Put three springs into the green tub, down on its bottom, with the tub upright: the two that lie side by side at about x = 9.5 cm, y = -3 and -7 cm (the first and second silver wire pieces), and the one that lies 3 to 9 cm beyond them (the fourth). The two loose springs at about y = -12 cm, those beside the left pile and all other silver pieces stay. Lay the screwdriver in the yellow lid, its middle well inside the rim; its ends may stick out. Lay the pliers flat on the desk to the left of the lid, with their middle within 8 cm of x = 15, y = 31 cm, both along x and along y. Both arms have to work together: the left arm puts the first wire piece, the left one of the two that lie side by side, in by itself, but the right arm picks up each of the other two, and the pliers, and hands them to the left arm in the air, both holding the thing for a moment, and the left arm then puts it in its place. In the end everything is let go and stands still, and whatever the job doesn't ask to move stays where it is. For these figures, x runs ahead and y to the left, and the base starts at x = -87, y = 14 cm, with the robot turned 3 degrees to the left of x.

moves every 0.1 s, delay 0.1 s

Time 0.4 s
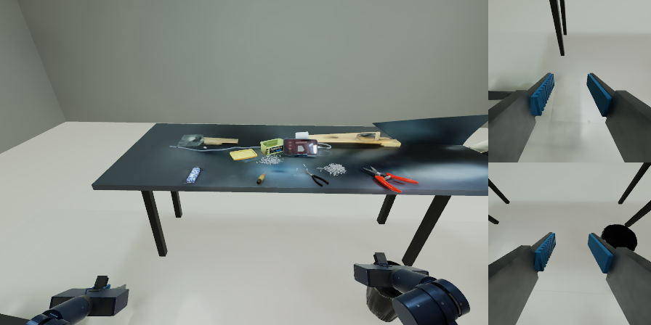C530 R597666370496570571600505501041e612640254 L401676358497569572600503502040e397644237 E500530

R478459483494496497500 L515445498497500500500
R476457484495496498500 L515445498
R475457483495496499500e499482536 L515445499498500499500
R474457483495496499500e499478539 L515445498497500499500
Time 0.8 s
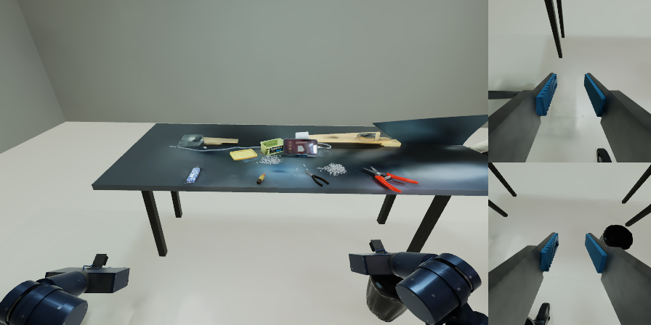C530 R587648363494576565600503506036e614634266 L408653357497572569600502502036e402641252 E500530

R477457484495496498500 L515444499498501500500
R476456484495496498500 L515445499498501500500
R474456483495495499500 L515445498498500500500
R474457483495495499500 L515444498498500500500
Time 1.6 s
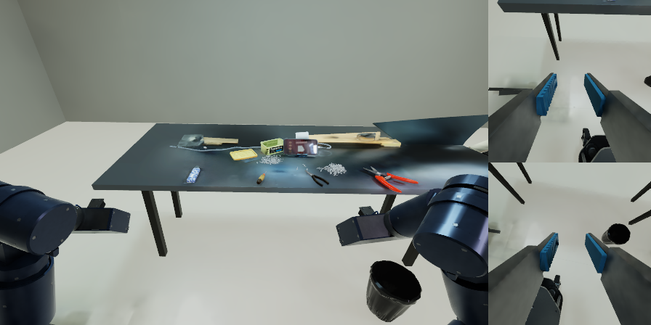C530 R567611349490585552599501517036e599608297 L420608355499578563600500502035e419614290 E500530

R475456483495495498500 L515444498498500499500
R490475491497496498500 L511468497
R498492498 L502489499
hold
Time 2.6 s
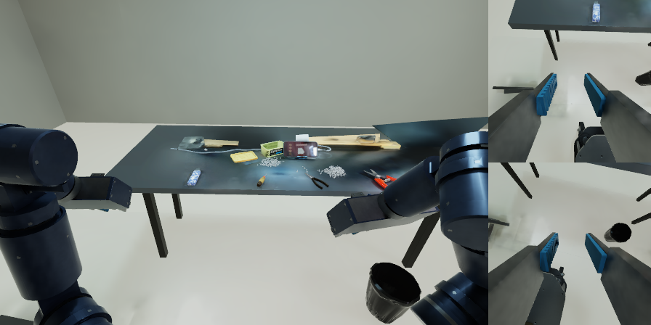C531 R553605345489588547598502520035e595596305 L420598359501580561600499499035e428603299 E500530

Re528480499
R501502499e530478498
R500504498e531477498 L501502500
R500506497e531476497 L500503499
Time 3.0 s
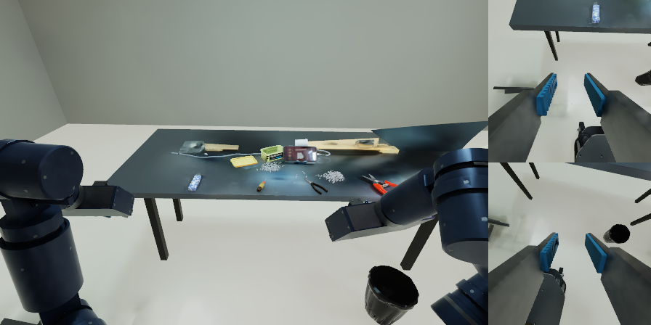C530 R558610344489587548598501520035e608595304 L424604356501580561600500499035e432608294 E500530

R501508497e531476496 L500505499
R501509498e529476495 L500506500
R501509498e527475495 L500506500
R501509497e525475494 L500506499
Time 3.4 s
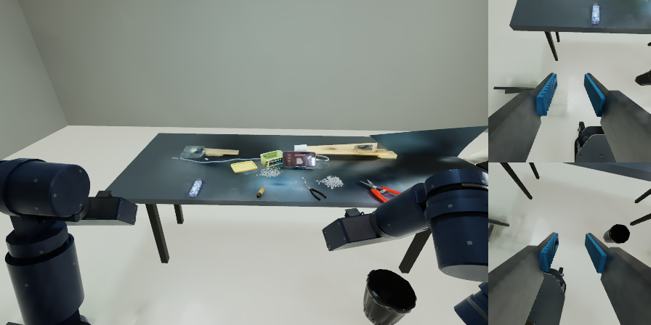C531 R560613342489587548598501521035e619591301 L425607354500580561600500500035e434610288 E500530

R501509497e524475494 L500506499
R501509498e522475494 L501506499
R501510498e520475494 L501507500
R501509498e518475495 L500507500
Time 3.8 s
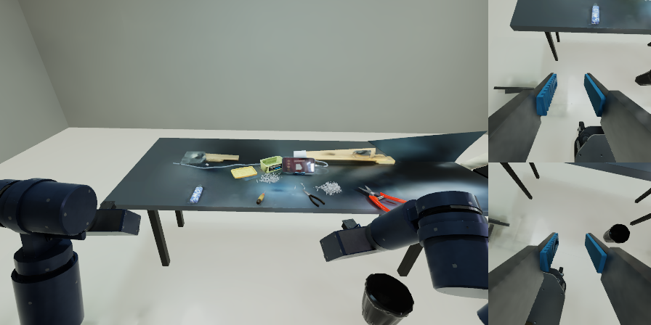C530 R557621344489587547598501520035e622590302 L423615357501580561600500500035e430616286 E500530

R500509498e516476495 L500508499
R500509498e515475495 L500508499
R501509498e514475495 L500507499
R501509499e513475495 L500507499
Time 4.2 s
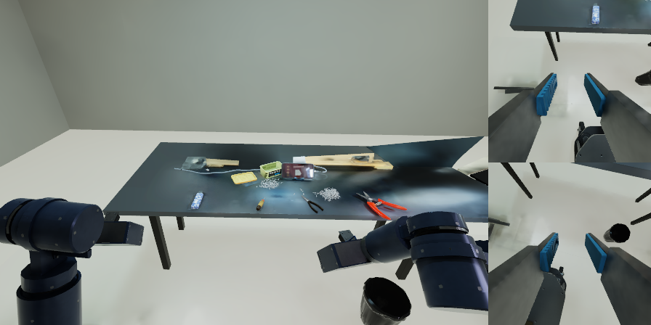C530 R558629346489588547598501521035e628588303 L424622359500580561600500500035e430622282 E500530

R501509499e511475496 L500508499
R501509498e510476496 L500508499
R500509498e508476497 L500508499
R500509499e507476497 L500508499
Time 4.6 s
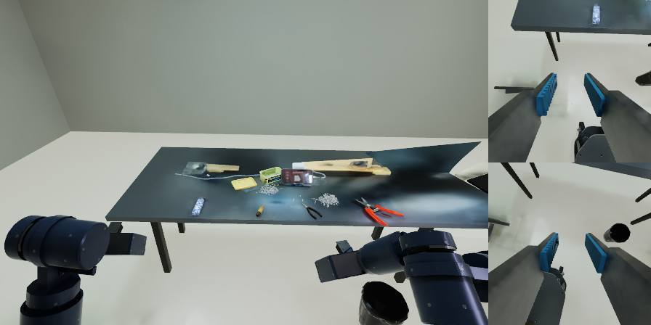C530 R557637344489588547598501521035e631587300 L423631357500580561600500500035e428627275 E500530

R501509499e506476497 L501508500
R501508499e505476498 L501508500
R500509499e504477498 L500508499
R500509499e503477499 L500508499
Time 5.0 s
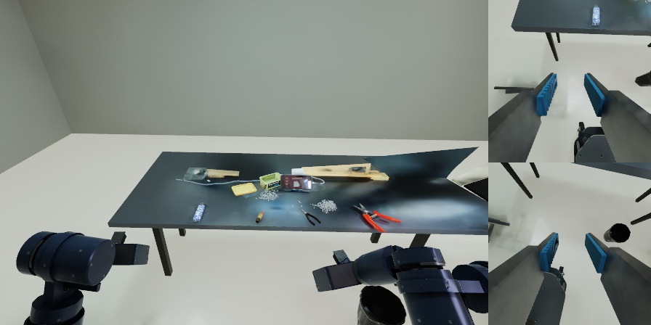C530 R556645345489588547598501522035e632586300 L422638357500579561600500501035e426631269 E500530

R501509498e502477499 L500508499
R501509499e501477499 L500508499
R501509499e500477500 L500508499
R501509499e499478500 L501508499
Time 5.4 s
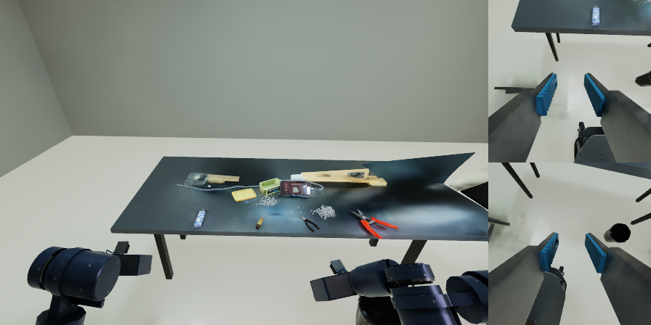C530 R558652346488588547598501522035e635585301 L424645358499579561600500501035e427634263 E500530

R501509499e499485501 L500509499
R500509499 L500509499
R500511499 L500510500
R501509499 L500508500
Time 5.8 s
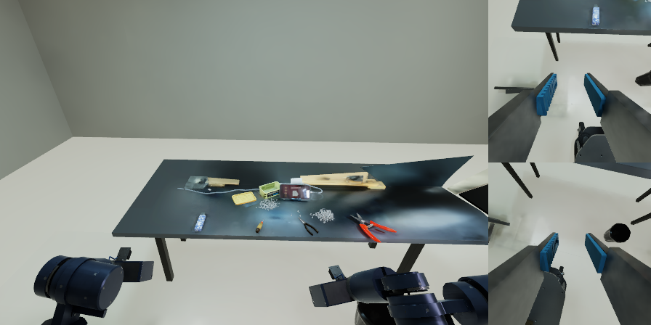C530 R556658346489588547598501521035e632586300 L422651359500579561600500500035e423636261 E500530

R500506499 L500505500
R500503500 L500503500
L500502500
hold
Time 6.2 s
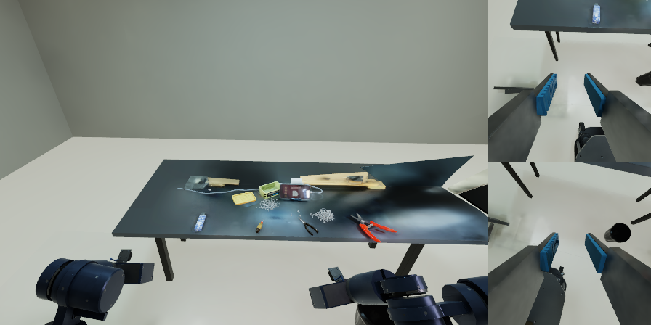C530 R556659346489588547598501521035e632586300 L422652359500579561600500500035e422636260 E500530

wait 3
B505499499
B510499498
B515498497
B518497497
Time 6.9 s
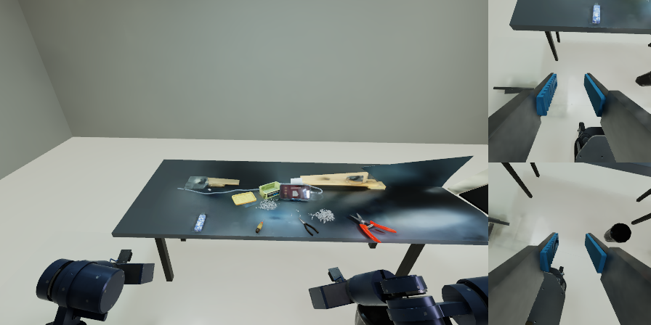C530 R555657344489588547598501521035e632583298 L421650357500579561600500500035e422634258 E500530

B519496496
B520496496
B520496496
B520496496
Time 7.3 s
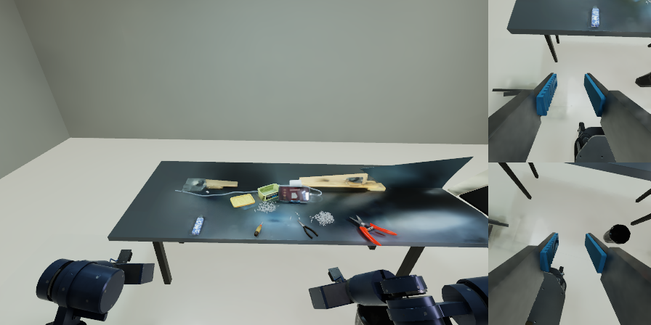C530 R556661345489588547598501521035e632587300 L422655359500579561600500500035e422638260 E500530

B520496496
B520495496
B520495496
B520495496
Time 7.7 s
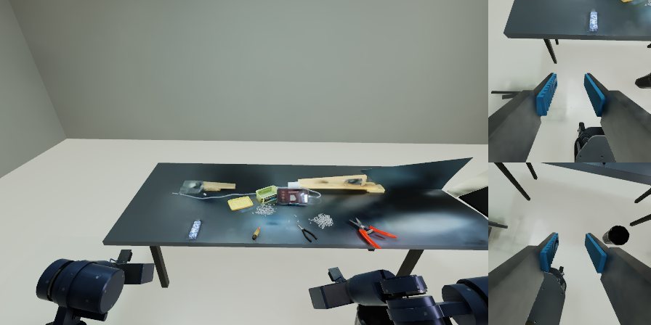C530 R556661345489588547598501520035e633587299 L423654359501579561600500499035e422638260 E500530

B520495495
B520496495
B520496496
B520496496
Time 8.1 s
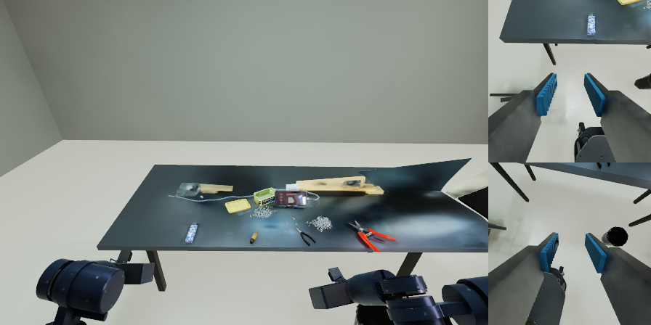C530 R557657344489588546598501521035e634583299 L423650356500579561600500501035e424633257 E500530

B520496496
B520495496
B520495496
B520495496
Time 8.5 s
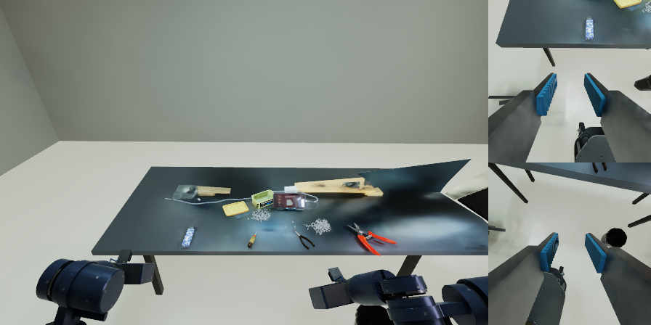C530 R556660343489588547598501521035e633586297 L422653357501579561600500500035e423637258 E500530

B520496496
B520496496
B520496495
B520496495
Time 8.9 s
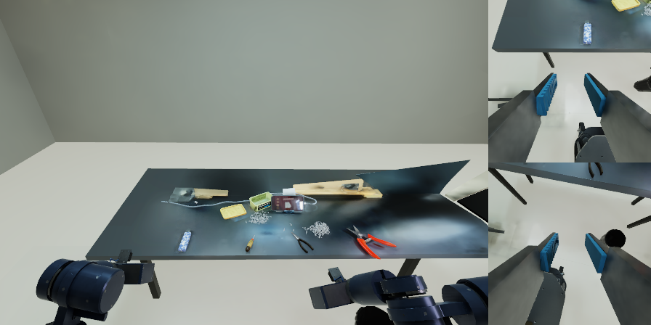C530 R556660345489588547598501520035e633586299 L423653360501579561600500500035e423637261 E500530

B520495496
B520495496
B520495496
B520496496
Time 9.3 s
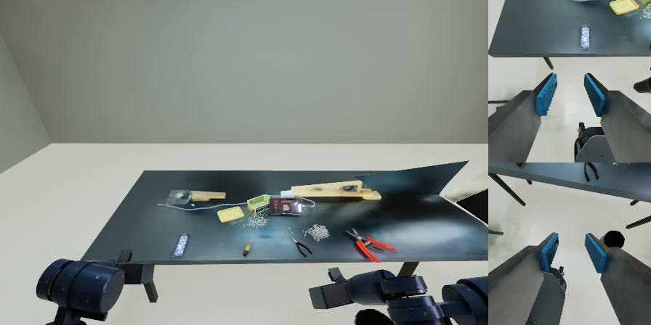C531 R555663342489588547598501520035e631589296 L421656357501579561600500499035e420640258 E500530

B520496496
B520496495
B520496496
B520495496
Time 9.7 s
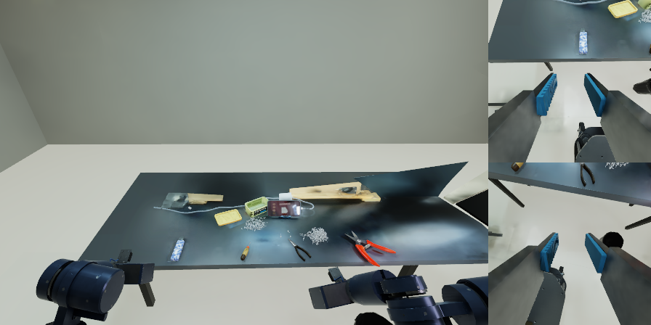C530 R557661344489588547598501519035e633587297 L423654359501579561600500499035e422638260 E500530

B520495496
B520495496
B520496496
B520496495
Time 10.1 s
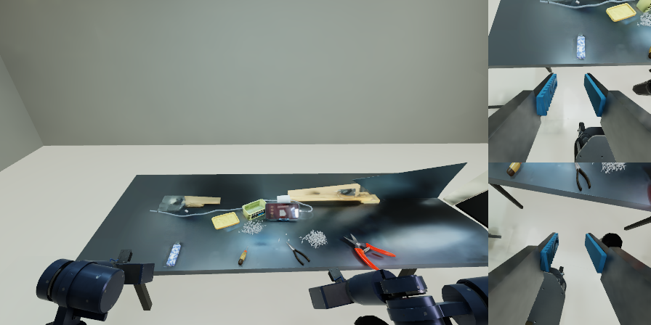C530 R555660345489588547598501521035e632587300 L421654358500579561600500500035e422637259 E500530

B519496495
B520496496
B520495496
B520495496
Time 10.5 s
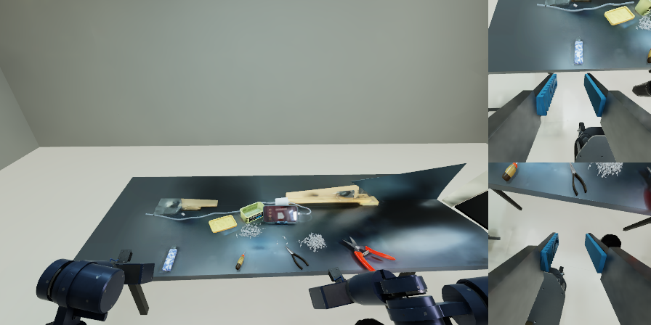C530 R557661346488588546598501522035e634587301 L423654358500579561600500501035e425638259 E500530

B520495496
B520496496
B520496496
B520496496
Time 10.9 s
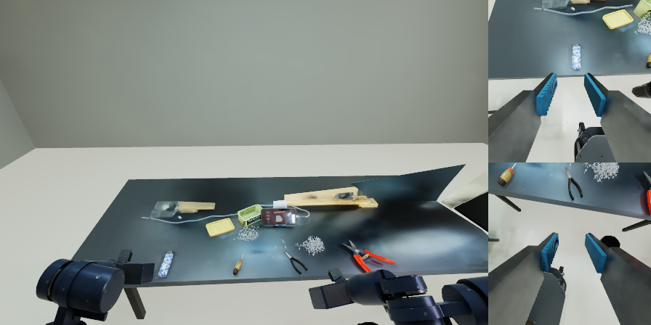C530 R557659350489588547598501520035e634585304 L423652364501579561600500500035e423636265 E500530

B520496495
B520496496
B520496496
B520495495
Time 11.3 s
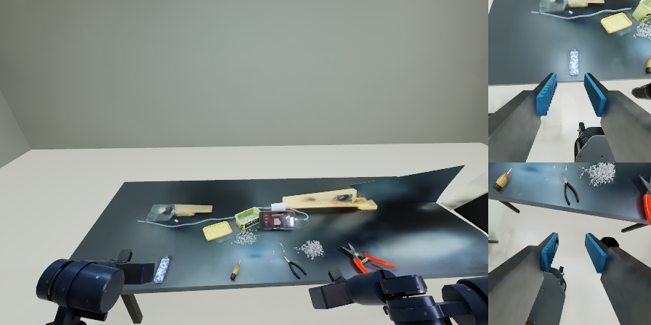C530 R556656344489588547598501521035e633582298 L422649357500579561600500500035e423632258 E500530

B520495496
B520495496
B520496496
B520496496
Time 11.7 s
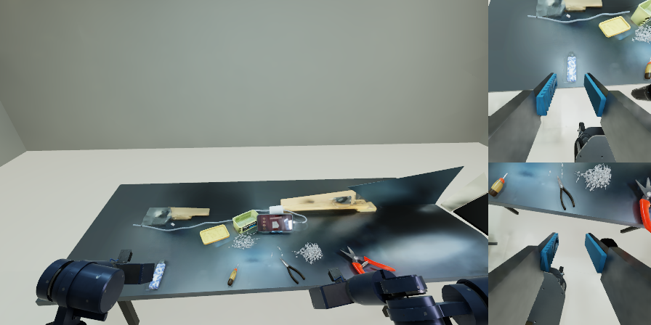C530 R556661345489588547598501520035e633587298 L422655359501579561600500499035e422638260 E500530

B520496495
B520496495
B520496496
B520495496
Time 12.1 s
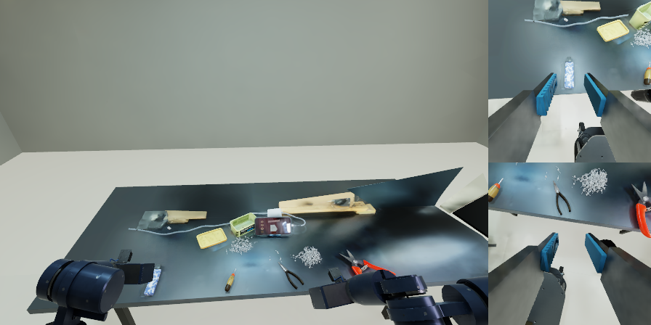C530 R557659345489588547598501521035e634585300 L423652359500579561600500500035e424636260 E500530

B520495496
B520495496
B520496496
B520496496
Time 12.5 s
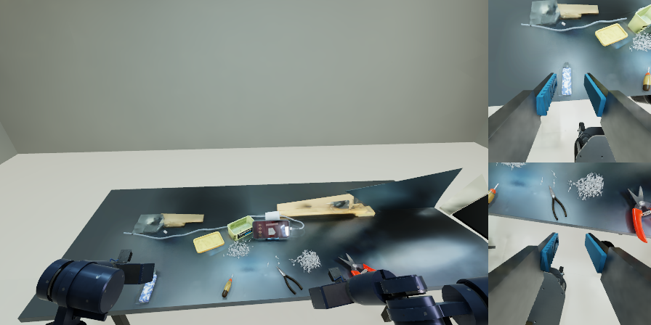C530 R556659345489588547598501520035e632585299 L422652359501579561600500500035e422636260 E500530

B520496496
B520496496
B520496495
B520496495
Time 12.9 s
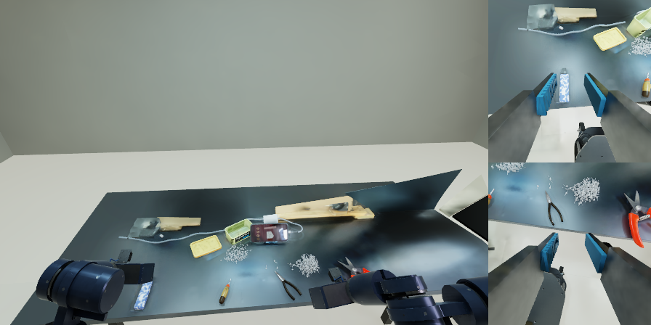C530 R559663348488588546598501521035e636589303 L425656360500579561600500501035e426640261 E500530

B520495496
B520495496
B520495496
B520496496
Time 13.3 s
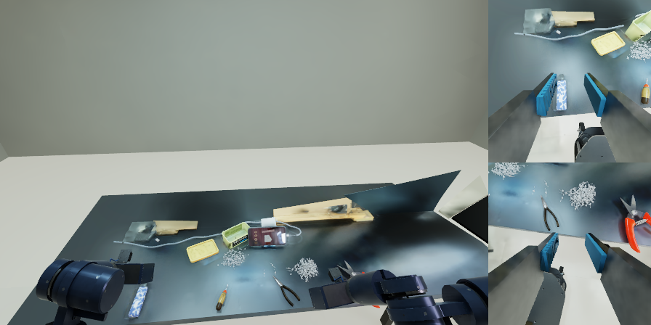C530 R557660344489588547598501520035e633586298 L423654358501579561600500500035e423637259 E500530

B520496496
B520496496
B520496496
B520496496
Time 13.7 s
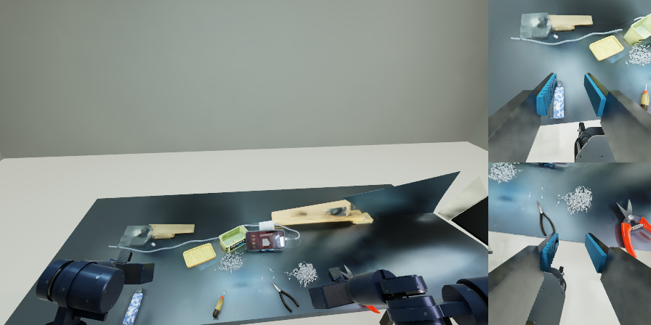C529 R556658346489588547598501521035e633585301 L422652359500579561600500500035e423635260 E500530

B520496495
B520495495
B520495496
B520495496
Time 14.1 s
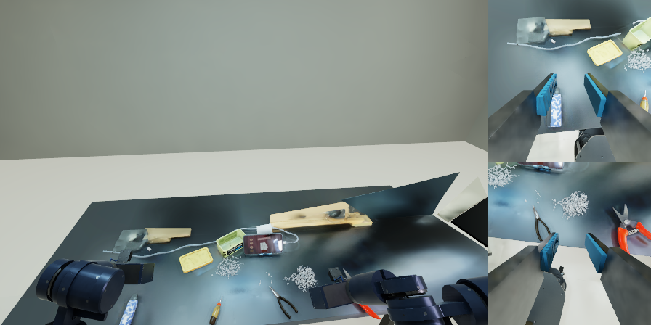C531 R559662343489588547598501520035e635588297 L425655358501579561600500499035e425639259 E500530

B520496496
B520496496
B520496496
B520496496
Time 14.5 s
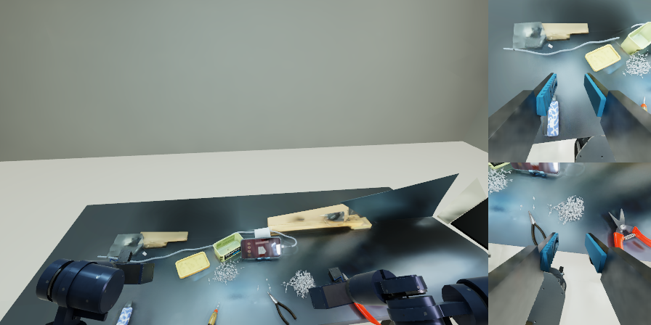C530 R554660345489588547598501521035e631587300 L420654358500579561600500500035e421637259 E500530

B520496496
B520496495
B520496495
B520495496
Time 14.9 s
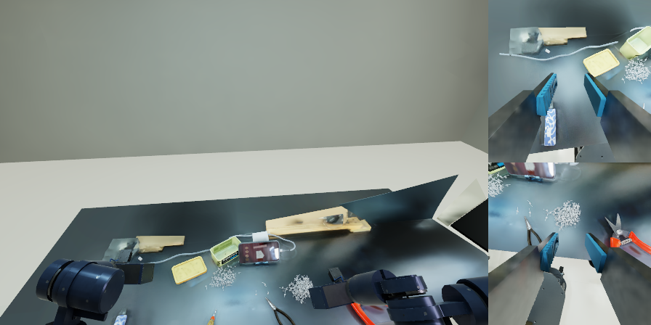C530 R556661344489588547598501521035e632588298 L422655358500579561600500500035e422638258 E500530

B520495496
B520495496
B521496496
B521496496
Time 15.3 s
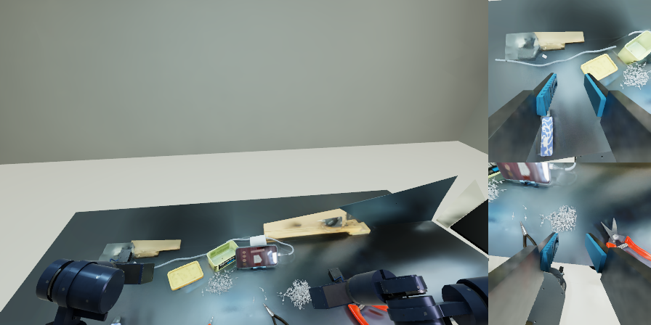C530 R551661346489588547598501520035e627587300 L417654361501579561600500499035e417638262 E500530

B521496496
B520496496
B520496496
B520496495
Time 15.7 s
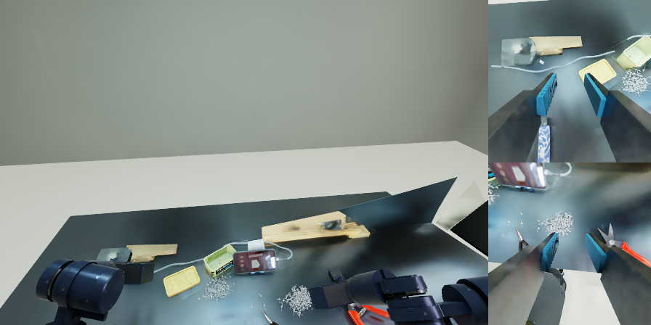C530 R558660344489588547598501521035e635586299 L424653358500579561600500500035e425636259 E500530

B520496495
B520495496
B520495496
B520495496
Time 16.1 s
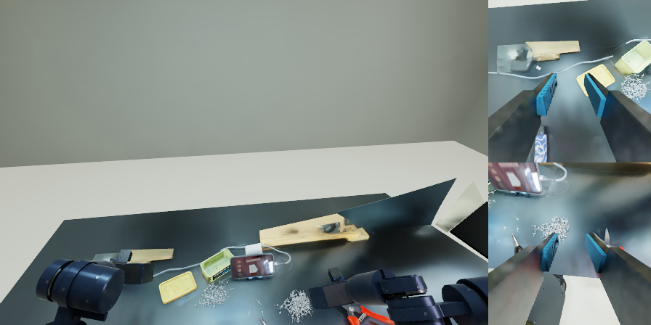C531 R559667342489588547598501521035e636593296 L425660355500579561600500500035e426643256 E500530

B520496496
B520496496
B520496495
B520496495
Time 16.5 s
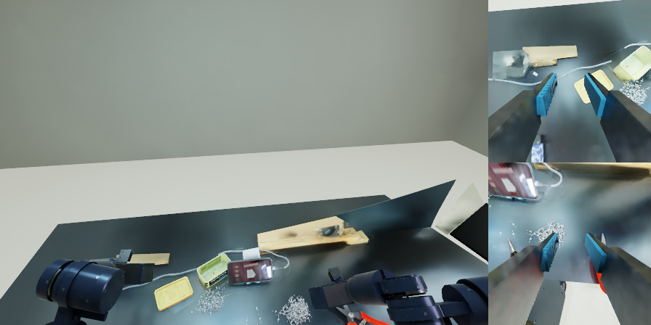C530 R551661345489588547598501521035e627587300 L417654358500579561600500500035e417638259 E500530

B520496496
B520496496
B520496496
B520496496
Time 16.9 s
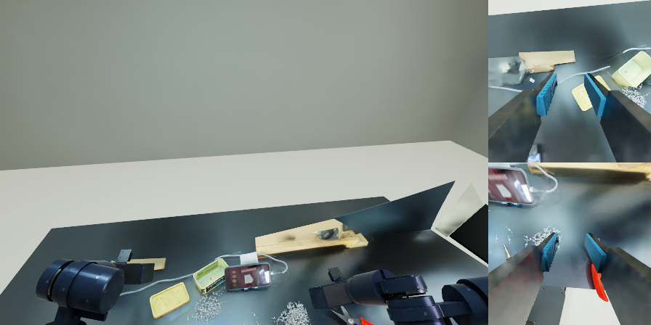C530 R556661344489588547598501521035e632587299 L422654358500579561600500500035e422638259 E500530

B520496496
B520495496
B520495496
B521495495
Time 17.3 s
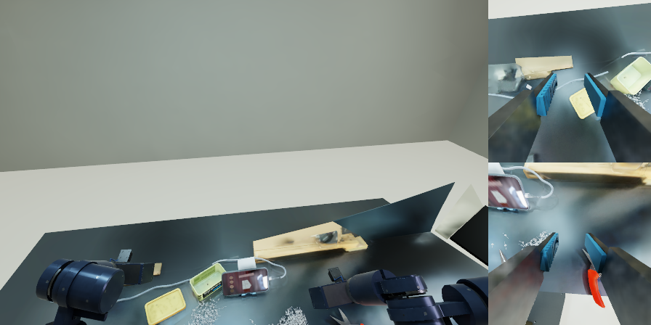C530 R556658347488588546598501522035e634585303 L422652359499579561600500501035e424635260 E500530

B521496495
B521496496
B520496496
B520496496
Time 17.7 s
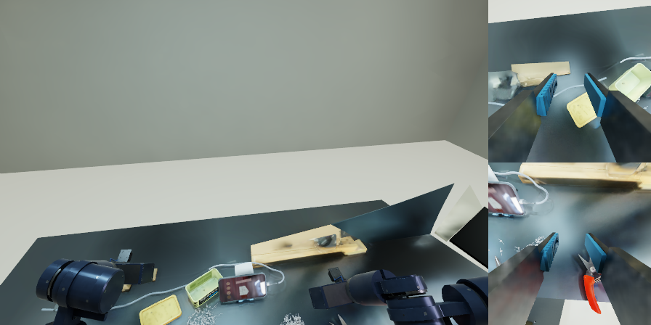C530 R556658344489588547598501520035e633585298 L422652358500579561600500500035e422635259 E500530

B520496496
B515497497
B510497498
B506498499
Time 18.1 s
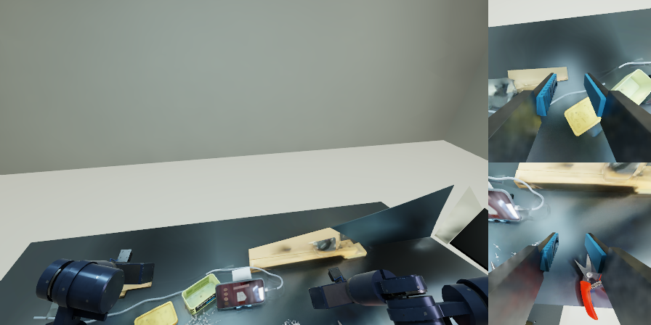C530 R559662346489588547598501521035e636588301 L425656359500579561600500500035e426639260 E500530

hold
hold
hold
hold
E500636
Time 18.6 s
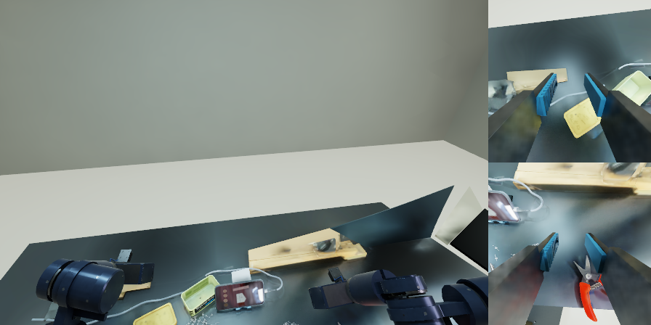C530 R555662342489588547598501521035e632588297 L421655356500579561600500500035e422639257 E500533

E500636
E500594
E500528
hold
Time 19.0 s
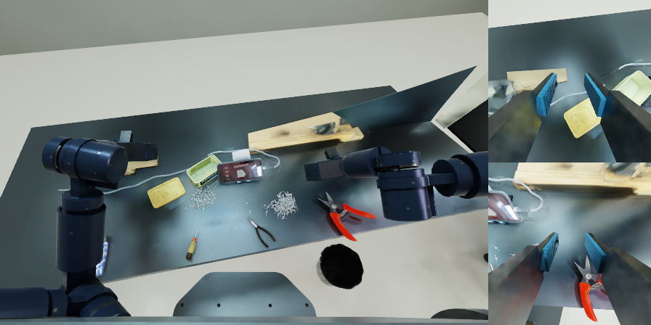C557 R558650341489588547598501521035e635577295 L424644354500579561600500500035e425627255 E500557

hold
L506501500e501499500
L523504502498502497500e503498503
L545508502495504494500e505495509
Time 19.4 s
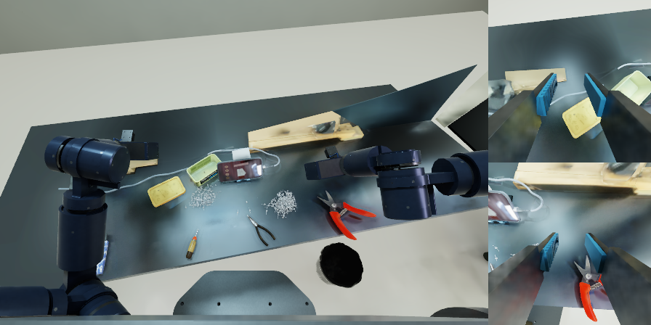C557 R558650341489588547598501521035e635576295 L427645354501580560600499500035e425627255 E500557

L563511500493504492500e507493512
L576513494491505492500e510491514
L583516487489505493500e512489516
L583518479487504495500e513487518
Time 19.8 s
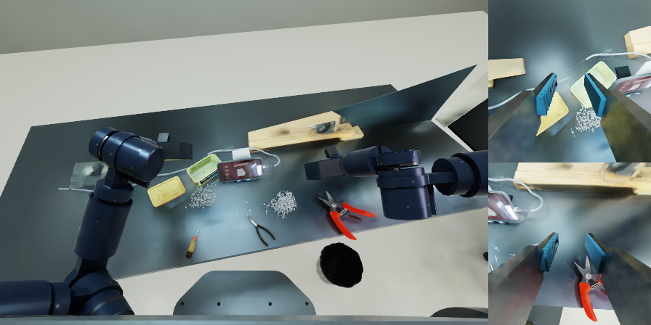C557 R558650341489588547598501521035e635576295 L455651352514586550599487495035e429624260 E500557

L577520471486504498500e513485518
L567521465486502501500e513485518
L554522462487499503500e513484516
L539522463488497506500e513484514
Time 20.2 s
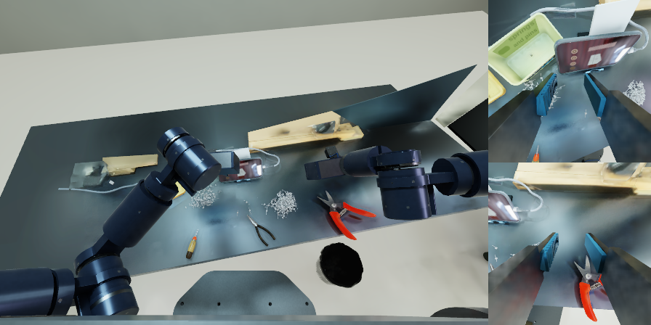C557 R558650341489588547598501521035e635576295 L486660339517594530599483497035e434618267 E500557

L526521466490496508500e513484513
L515518472493495509500e511486511
L507515478495495508500e509488509
L502510484496496506500e506491507
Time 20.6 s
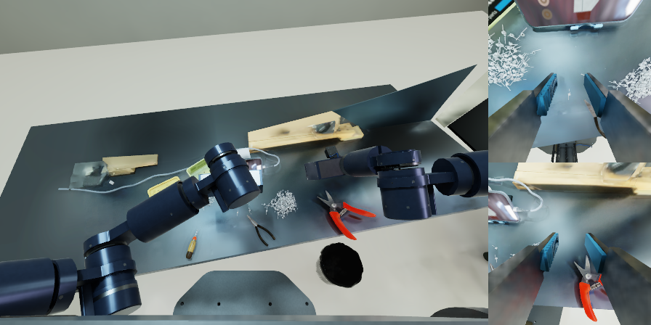C557 R558650341489588547598501521035e635576295 L496669325504598518600494506035e439612272 E500557

L500505492498498504500e504494504
L500501498e502497502
hold
hold
